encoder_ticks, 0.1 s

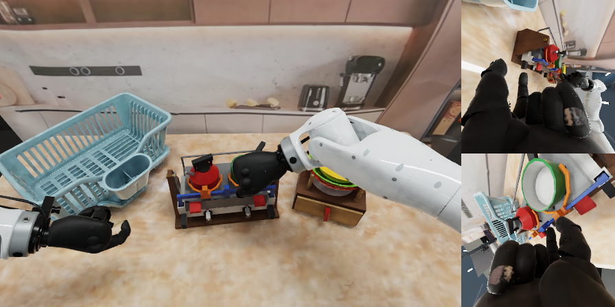R joints -28 -49 16 -82 -113 -41 -44, 476 -47 184, 25 2 -97, 14 -99 1, 18, tips -1 -138 182, -4 -161 182, -10 -140 106, 3 -137 95, 18 -130 87. L joints 38 -2 -5 -107 121 9 47, 373 264 178, 58 0 -82, 1 -100 0, 35, tips -9 132 183, -6 177 181, -15 141 92, 4 140 85, 17 139 82. Camera 92 -13 692, 70 2 -71, 2 -100 -1
1733,1485,2230,1114,764,1579,1546,18,-1,-138,182,-4,-161,182,-10,-140,106,3,-137,95,18,-130,87,2485,2023,1987,831,3425,2147,2584,35,-9,132,183,-6,177,181,-15,141,92,4,140,85,17,139,82

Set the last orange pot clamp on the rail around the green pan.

1738,1548,2249,1042,786,1556,1551,33,-5,-135,184,-6,-165,184,-10,-140,106,3,-137,95,18,-130,87,2485,2023,1987,831,3425,2147,2584,38,-9,132,183,-6,177,181,-15,141,92,4,140,85,17,139,81
